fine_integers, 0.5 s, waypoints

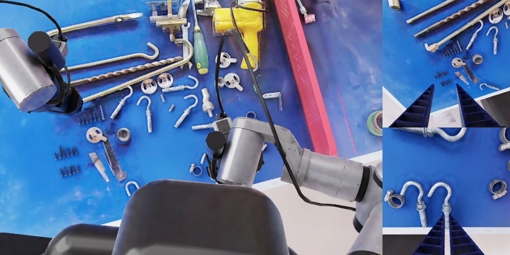R 211 -110 21, 0 0 -100, 36 -93 0, 9. L 300 275 170, 0 0 -100, -9 -100 0, 40. Camera 134 -13 1162, 15 1 -99, 8 -100 0
21091,-10977,2127,30867,5827,-31,900,30000,27509,17041,31384,-1388,19,4038

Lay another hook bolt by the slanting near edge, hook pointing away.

21163,-10971,1715,30893,5553,-27,0,29998,27499,17034,31388,-1382,31,4008
